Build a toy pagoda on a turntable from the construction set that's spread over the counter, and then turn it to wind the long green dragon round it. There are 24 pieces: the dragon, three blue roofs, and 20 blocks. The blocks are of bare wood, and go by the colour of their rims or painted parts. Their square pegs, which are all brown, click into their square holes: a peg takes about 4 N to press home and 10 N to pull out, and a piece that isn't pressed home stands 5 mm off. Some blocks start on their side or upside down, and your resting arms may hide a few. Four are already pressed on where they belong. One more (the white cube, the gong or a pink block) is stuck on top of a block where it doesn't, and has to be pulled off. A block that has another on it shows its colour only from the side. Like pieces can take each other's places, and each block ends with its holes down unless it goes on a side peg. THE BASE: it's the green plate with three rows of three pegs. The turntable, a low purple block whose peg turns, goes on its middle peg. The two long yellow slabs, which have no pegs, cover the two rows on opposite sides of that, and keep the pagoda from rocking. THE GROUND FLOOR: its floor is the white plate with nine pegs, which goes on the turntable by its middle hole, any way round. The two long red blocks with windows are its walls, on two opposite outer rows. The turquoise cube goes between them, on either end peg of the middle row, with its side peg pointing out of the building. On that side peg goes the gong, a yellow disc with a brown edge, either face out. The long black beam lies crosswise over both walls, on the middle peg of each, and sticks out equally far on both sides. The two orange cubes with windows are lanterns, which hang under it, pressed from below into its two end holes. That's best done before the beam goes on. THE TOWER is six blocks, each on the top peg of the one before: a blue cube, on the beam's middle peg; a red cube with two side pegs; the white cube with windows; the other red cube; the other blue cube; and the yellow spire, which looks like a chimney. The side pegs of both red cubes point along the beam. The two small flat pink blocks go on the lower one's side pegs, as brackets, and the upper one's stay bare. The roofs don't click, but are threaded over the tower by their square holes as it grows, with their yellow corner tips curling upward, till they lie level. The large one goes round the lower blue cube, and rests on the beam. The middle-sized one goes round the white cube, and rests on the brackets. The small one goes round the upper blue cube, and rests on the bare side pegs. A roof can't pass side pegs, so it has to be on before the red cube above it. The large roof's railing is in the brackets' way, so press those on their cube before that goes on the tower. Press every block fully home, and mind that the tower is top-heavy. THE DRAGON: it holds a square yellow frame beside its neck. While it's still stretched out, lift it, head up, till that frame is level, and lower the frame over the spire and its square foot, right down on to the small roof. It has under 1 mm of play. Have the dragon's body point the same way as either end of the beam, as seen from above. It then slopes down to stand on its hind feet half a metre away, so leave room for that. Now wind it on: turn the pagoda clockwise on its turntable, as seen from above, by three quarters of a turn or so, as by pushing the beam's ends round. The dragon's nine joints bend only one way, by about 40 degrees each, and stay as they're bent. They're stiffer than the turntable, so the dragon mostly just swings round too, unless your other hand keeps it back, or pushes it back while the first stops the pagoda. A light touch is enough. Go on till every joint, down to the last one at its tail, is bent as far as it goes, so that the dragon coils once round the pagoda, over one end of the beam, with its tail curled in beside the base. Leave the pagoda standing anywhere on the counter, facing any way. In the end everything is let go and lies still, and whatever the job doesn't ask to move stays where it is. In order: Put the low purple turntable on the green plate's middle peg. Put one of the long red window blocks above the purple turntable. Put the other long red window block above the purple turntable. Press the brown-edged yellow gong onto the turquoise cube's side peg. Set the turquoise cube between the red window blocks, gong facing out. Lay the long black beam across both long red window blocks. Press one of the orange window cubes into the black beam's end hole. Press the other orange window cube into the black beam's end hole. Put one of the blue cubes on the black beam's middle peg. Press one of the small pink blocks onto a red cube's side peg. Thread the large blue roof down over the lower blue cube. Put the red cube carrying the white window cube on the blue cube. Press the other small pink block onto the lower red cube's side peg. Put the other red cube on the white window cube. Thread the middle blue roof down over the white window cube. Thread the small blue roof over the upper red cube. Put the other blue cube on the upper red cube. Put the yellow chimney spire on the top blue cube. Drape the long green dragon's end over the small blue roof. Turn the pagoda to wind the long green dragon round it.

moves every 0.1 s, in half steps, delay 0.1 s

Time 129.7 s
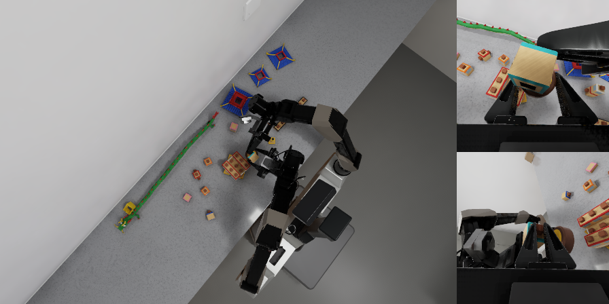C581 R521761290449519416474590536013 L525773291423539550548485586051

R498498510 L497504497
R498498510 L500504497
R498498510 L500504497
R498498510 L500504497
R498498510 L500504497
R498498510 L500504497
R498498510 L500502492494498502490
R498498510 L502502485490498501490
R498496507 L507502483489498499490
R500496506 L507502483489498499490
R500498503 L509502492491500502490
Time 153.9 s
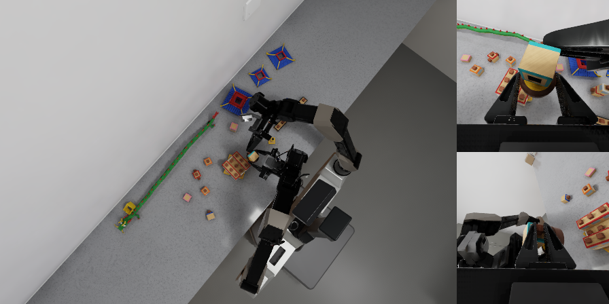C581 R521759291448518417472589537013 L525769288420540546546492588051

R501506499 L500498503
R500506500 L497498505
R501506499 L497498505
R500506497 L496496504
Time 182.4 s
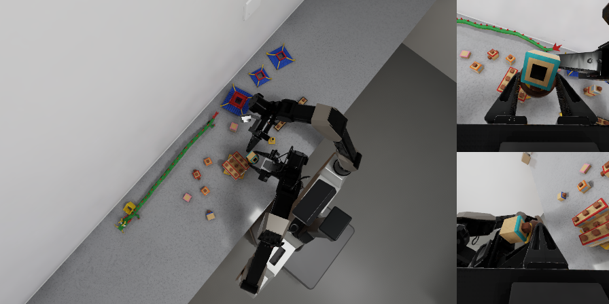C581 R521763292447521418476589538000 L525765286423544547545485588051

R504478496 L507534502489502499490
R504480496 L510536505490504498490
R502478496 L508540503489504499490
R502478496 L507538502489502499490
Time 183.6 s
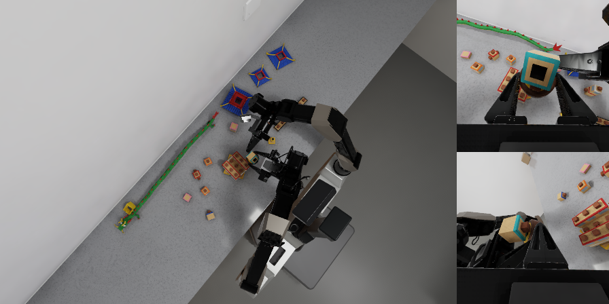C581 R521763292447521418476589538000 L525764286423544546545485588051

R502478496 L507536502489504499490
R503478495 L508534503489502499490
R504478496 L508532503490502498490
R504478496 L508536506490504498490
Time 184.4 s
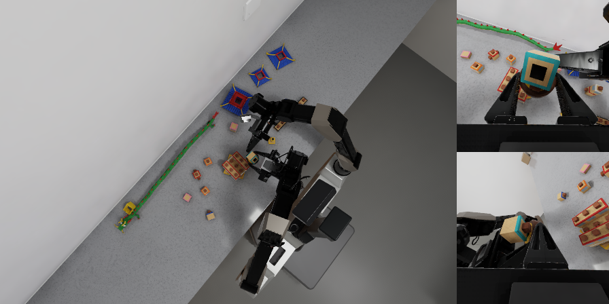C581 R521763292447521418476589538000 L525765286423544546545485588051

R504478496 L508538503489504499490
R503478497 L507536502489504499490
R502478496 L507534502489504499490
R503478495 L507534502489502499490
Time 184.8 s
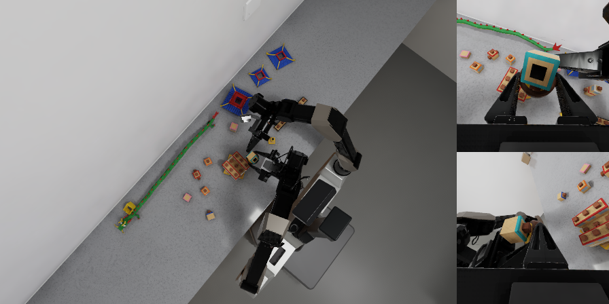C581 R521763292447521418476589538000 L525765286423544546545485588051

R504478496 L508534503490502498490
R504478496 L508536506490504498490
R502478496 L508538503489504499490
R502478496 L507536502489502499490
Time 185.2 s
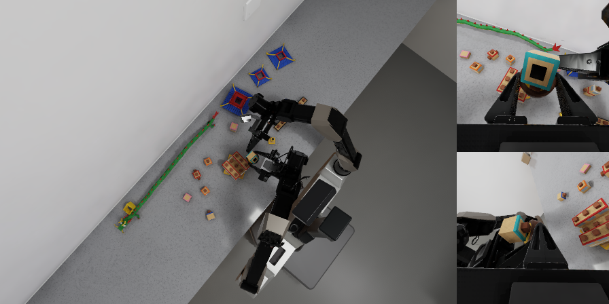C581 R521763292447521418476589538000 L525765286423544546545485588051

R504478496 L507534502490502498490
R504478496 L508536503490504498490
R503478497 L508538503489504499490
R502478496 L507536502489502499490
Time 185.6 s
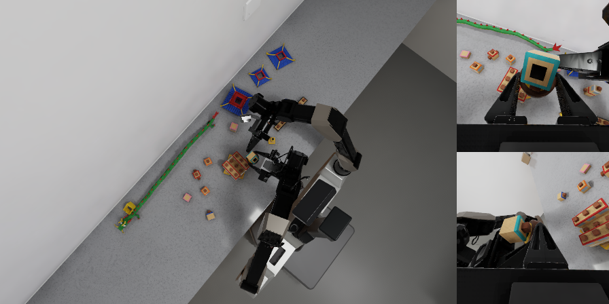C581 R521763292447521418476589538000 L525765286423544546545485588051

R503478495 L508534503489502499490
R504478496 L507536505490504498490
R504478496 L508540506490504498490
R502478496 L507538502489502499490
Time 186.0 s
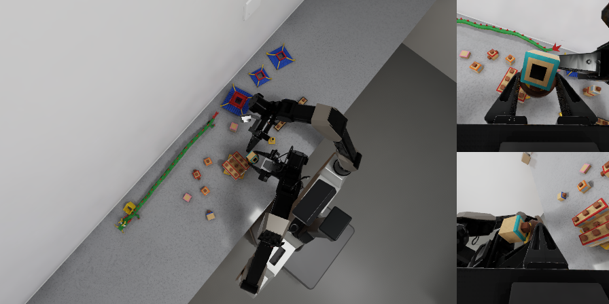C581 R521763292447521418476589538000 L525765286423544546545486588051

R502478496 L507534502489502499490
R503478497 L508536503489504499490
R504478496 L508540503489504499490
R504478496 L508538503489504499490
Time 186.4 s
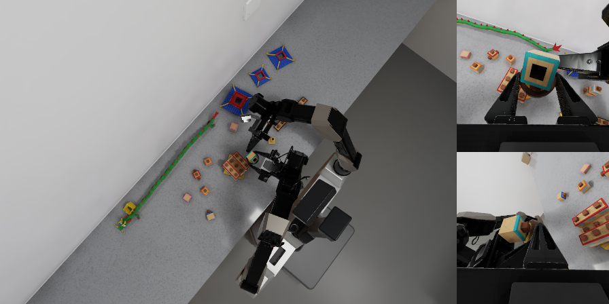C581 R521763292447521418476589538000 L525765286423544546545485588051

R503478495 L507534502490502498490
R502478496 L507534502490502498490
R503478497 L508536503489504499490
R504478496 L507536505489504499490
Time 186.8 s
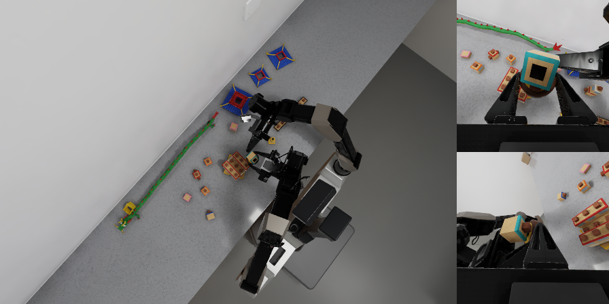C581 R521763292447521418476589538000 L525765286423544546545485588051

R504478496 L507536505490502498490
R503478495 L508534503490502498490
R502478496 L508536503489504499490
R503478497 L508538503489504499490
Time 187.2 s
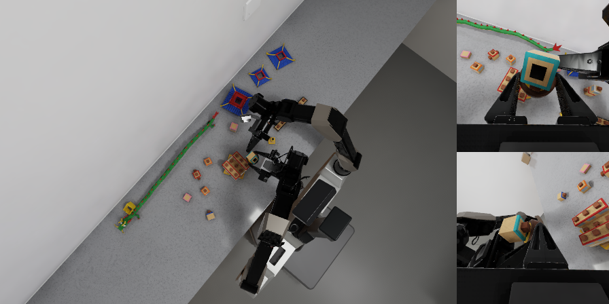C581 R521763292447521418476589538000 L525764286423544546545485588051

R504478496 L507538502489504499490
R503478495 L507534502490502498490
R502478496 L507532502490502498490
R503478497 L507536505489504499490
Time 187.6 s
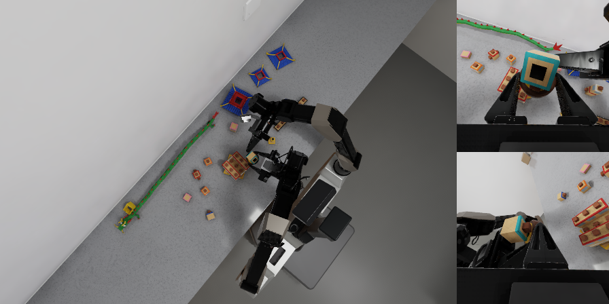C581 R521763292447521418476589538000 L525764286423544546545485588051

R504478496 L507538505489504499490
R504480496 L508538503489502499490
R503478495 L508534503490502498490
R502478496 L508536503490504498490
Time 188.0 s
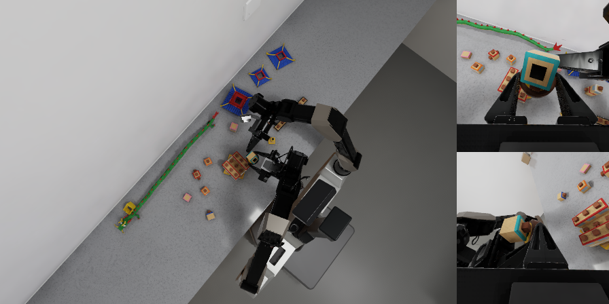C581 R521763292447521418476589538000 L525764286423544546545485588051

R503478497 L508538503489504499490
R504478496 L507536502489502499490
R504478496 L508536503489502499490
R504476502 L507538505490504498490
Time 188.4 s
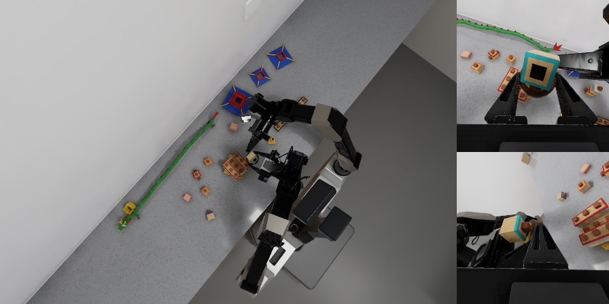C581 R521763292447521418476589538000 L525764286423544546545485588051

R505476509 L507540505489504499490
R506476510 L507536502489504499490
R506476513 L507534502489502499490
R509478522 L507534502489502499490
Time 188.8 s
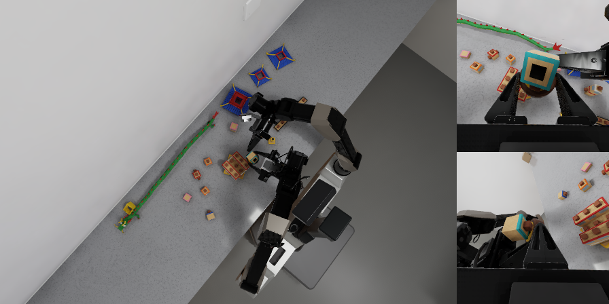C581 R522762293448521417475589538000 L525765286423544546545486588051

R511480528 L508536503490504498490
R515482535 L508540503489504499490
R515484538 L507536502489502499490
R508482525 L508534503490502498490
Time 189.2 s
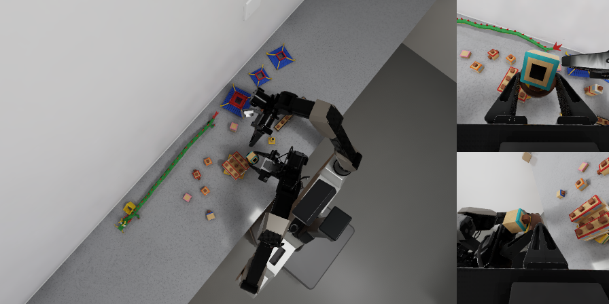C581 R524763299449521417475589538000 L525765286423544546545486588051

R502482509 L508536506490504498490
R501478499 L506540500487506501490
R503478497 L502540496484506501490
R503478497 L503536495483508499490
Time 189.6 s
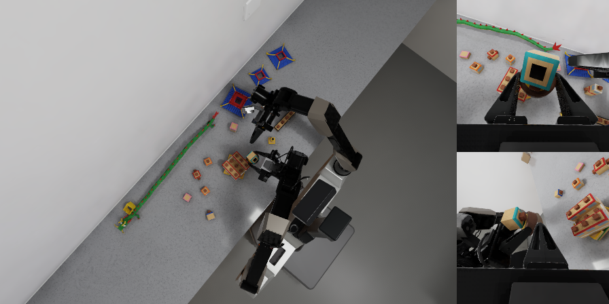C581 R524763301448521417476589538000 L525766285423544546546488588051

R502478496 L504534499483510499490
R502478496 L504536499482512500490
R502478496 L504538499480512502490
R503478497 L503538497482510500490
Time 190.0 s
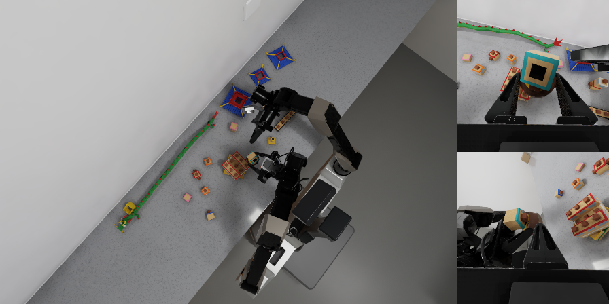C581 R524763301448521417476589538000 L525766285426546549552493585051

R503478497 L504538499482510500490
R502478496 L504538499480512502490
R502478496 L506540500482512500490
R505482490506498513540 L506542498483514499490
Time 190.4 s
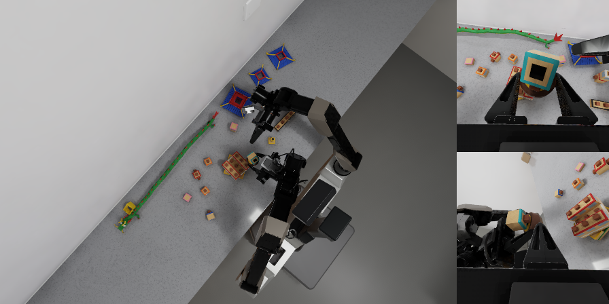C581 R524763300448521417476590537000 L525768285428548550557499582051

R509486486512494519540 L504542496484518501490
R511488482516492524540 L502544490489524499490
R510490481516490524524 L501544486490528498490
R511490477516490524511 L498542483492530497490
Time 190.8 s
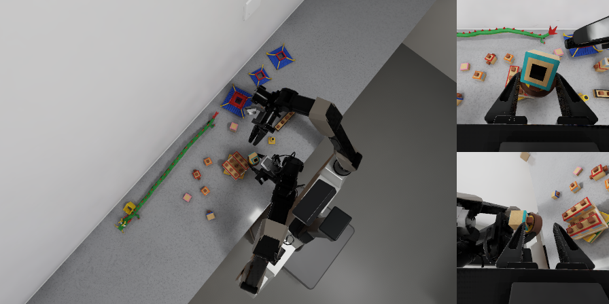C581 R526765299449523417463581545052 L526772284436549559569503573051

R511490479516490524500 L498540483495530497490
R511488479517490525500 L497542481493530498490
R510490478516490524500 L500546482493530498490
R510490478514490525500 L498546483493530498490
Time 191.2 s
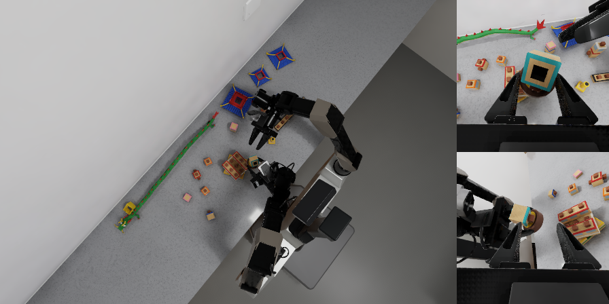C581 R527767296451526417451570552055 L527774282450549571582502557051

R510490478514490525500 L500546482493530498490
R510490478516490524500 L500546482493530498490
R510488478517490525500 L500548482490530498490
R508488476517490525500 L498548483490530498490
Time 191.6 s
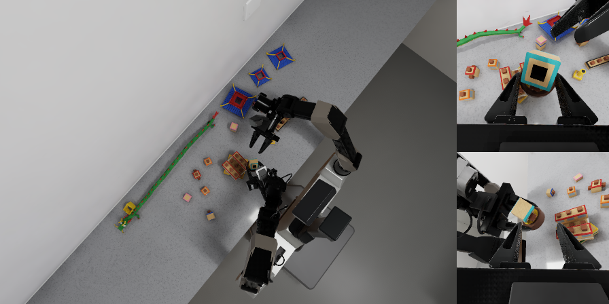C581 R529769293452529417438556555055 L527778280465549580592502539051

R507488475517490525500 L498548483493530498490
R506488473514490525500 L498550483493530498490
R504488472514490525500 L498552480490530498490
R504490472517488525500 L497550481490528498490
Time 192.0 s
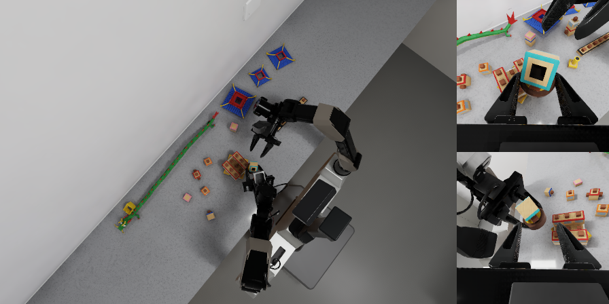C581 R530771289453533418429540557055 L527782277483549585598501519051

R504490472517488525500 L497550481490528498490
R503490473514490525500 L500550482492530497490
R504490472514490525500 L500552482492530497490
R504490472515490526500 L497552481490528498490
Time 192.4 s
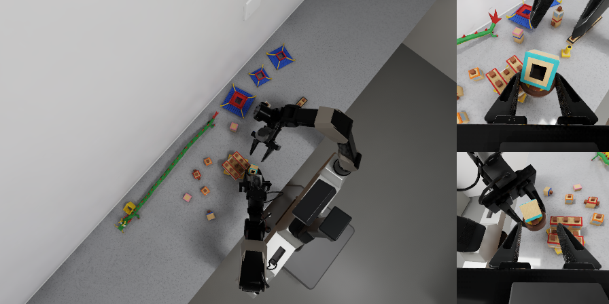C581 R530774285454536419420523556055 L528785275501549587600501499051

R504488472515490526500 L498552480490528498490
R506488473514490525500 L498550480492528497490
R506488473514490522500 L498552480492528497490
R502484482508492515500 L498546486489516497490
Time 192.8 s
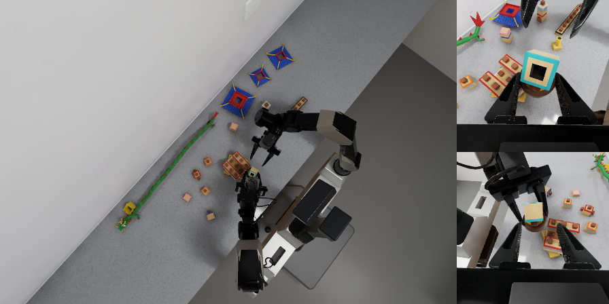C581 R531776281454540421415506553055 L528788273517548586598502479051

R502480490501496510500 L496540490489506497490
R500478494498498507500 L503534492489504497490
R502478496498498507500 L506534492489504497490
R500478497500498506500 L509534492492504497490
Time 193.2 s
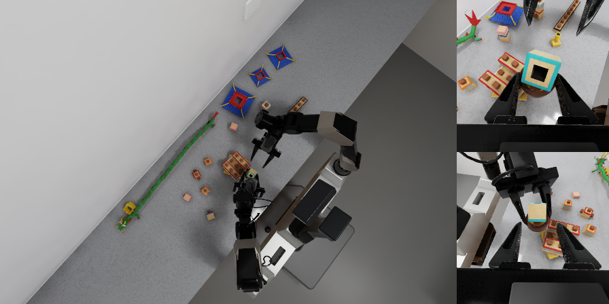C581 R531776280454540421414504551055 L527789272518549585598501479051

R499478496500500506500 L509532492492504497490
R499480496498500507500 L509532492490504495490
R500480494498498507500 L509534492489504497490
R502478496498498507500 L509534492489506497490
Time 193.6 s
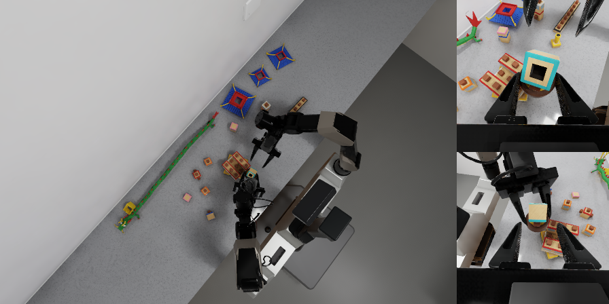C581 R531776280454540421415503552055 L526789272518548586598501479051

R502478496 L509534492490506495490
R500480494500498506500 L509532492492504497490
R502480496 L506532492490504498490
R499478496498498507500 L509532492490504495490
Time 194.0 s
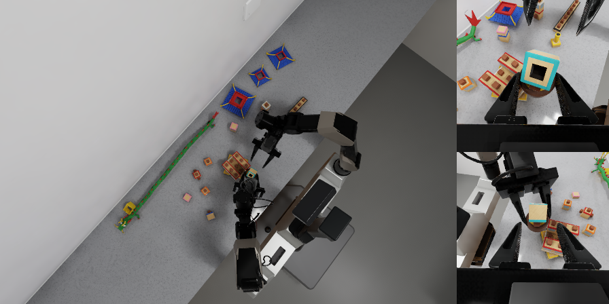C581 R531776280454540421414503552055 L526789272518548586598501479051

R500480494497498505500 L509532492490504495490
R499480496 L509534492490506498490
R500478497500498506500 L509532492490506498490
R491484478500498506500 L509532492490504495490
R482490462500496506500 L509532492490504495490
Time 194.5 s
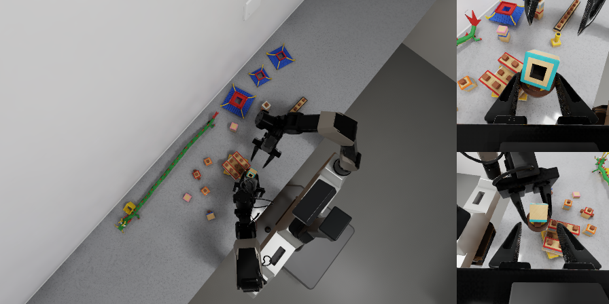C581 R531776280454540421415504552055 L526789272518548586598501479051

R480494453501494507500 L509532492489504497490
R481502458498496504500 L509532492490504498490
R486498467497498505500 L509532492492506497490
R490494474498498504500 L509532492492506497490
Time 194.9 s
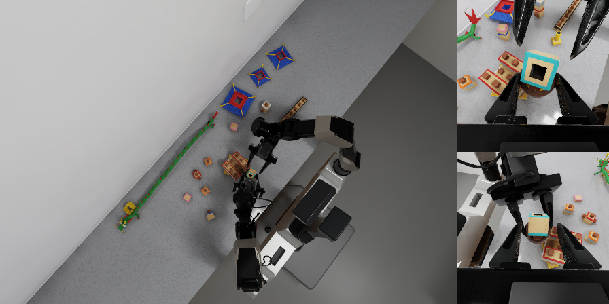C581 R527778273455540421414503551055 L526789272517549586598501479051

R495486483 L509532492490504495490
R496482490498498507500 L509532492490504495490
R499480496498498507500 L509530492492504497490
R502480496498498504500 L509530492492504497490
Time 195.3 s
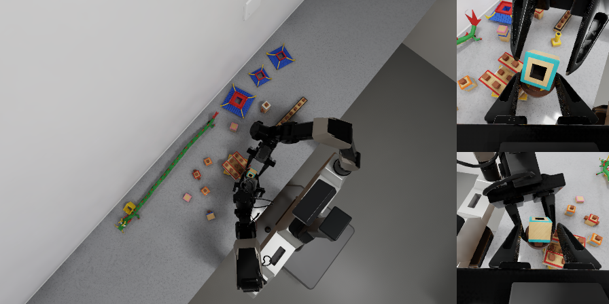C581 R526779271455541421414502551055 L526789272518548586598501479051

R500480494 L509532492490506495490
R499480496497498505500 L509532492489506497490
R499482496498498507500 L509532492490504498490
R500482497500498506500 L507532493492504497490
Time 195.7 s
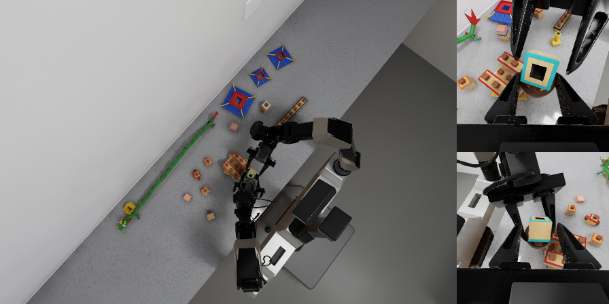C581 R526779271455541421414503551055 L526789272518549585598501479051

R500480497 L509532492492504497490
R499480496497498505500 L509532492490504495490
R500480494 L509530492490506495490
R500482497 L509532492492506497490
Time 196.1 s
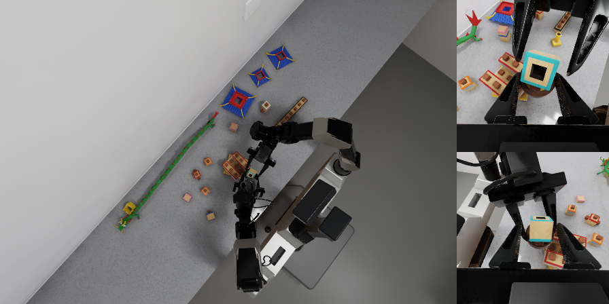C581 R526780271455541421414503550055 L526789272518548586598501479051

R500480497 L509532492490504495490
R500480497 L509532492489504497490
R499480496 L509532492490504498490
R499480496 L509532492492506497490
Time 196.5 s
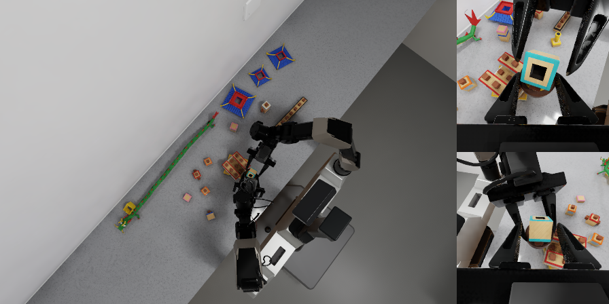C581 R526780271455541421414503550055 L526789272518549585598501479051

R500480497 L509532492490506495490
R500480497 L509532492490504495490
R500480497 L509532492490504495490
R499480496 L509532492490504498490
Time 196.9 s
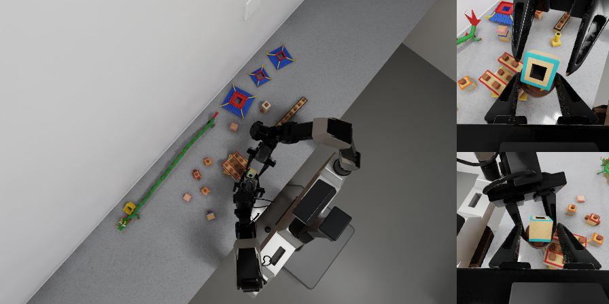C581 R526780271455541421414503550055 L526789272518548586598501479051

R499480496498498504460 L507532493490504498490
R500480497498498504460 L509532492490506495490
R500480497497498505460 L509532492490506495490
R499480496498498507470 L509532492490504495490
